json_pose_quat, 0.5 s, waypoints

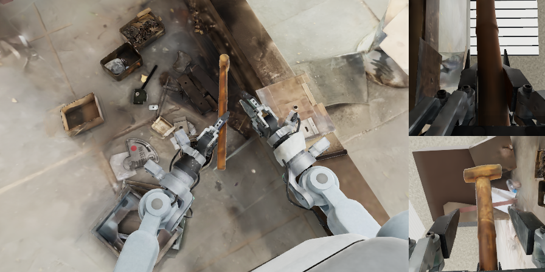R 448 -226 360, 99 16 0, 0 0 -100, 55. L 425 -160 357, 45 -89 -1, 1 -1 100, 23. Camera 146 51 1206, 29 -15 -95, -46 -89 0
{"right": {"position": [0.448, -0.226, 0.360], "rotation": [0.540, -0.539, 0.459, -0.456], "gripper": 0.055}, "left": {"position": [0.425, -0.160, 0.357], "rotation": [0.685, 0.690, 0.167, 0.163], "gripper": 0.023}}

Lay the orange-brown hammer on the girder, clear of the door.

{"right": {"position": [0.453, -0.217, 0.359], "rotation": [0.540, -0.542, 0.456, -0.454], "gripper": 0.056}, "left": {"gripper": 0.000}}
